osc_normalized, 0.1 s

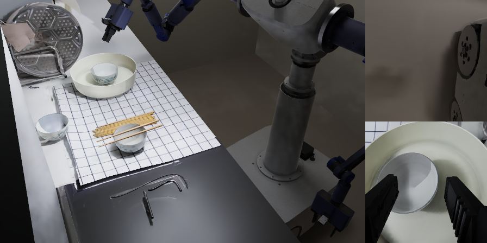R 625 -550 197, 68 10 -72, -9 -97 -21, 32. L 214 423 -405, 14 0 -99, 2 -100 1, 82. Base. Camera 1229 788 893, -47 -62 -63, -80 60 0

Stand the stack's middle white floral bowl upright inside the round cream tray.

done
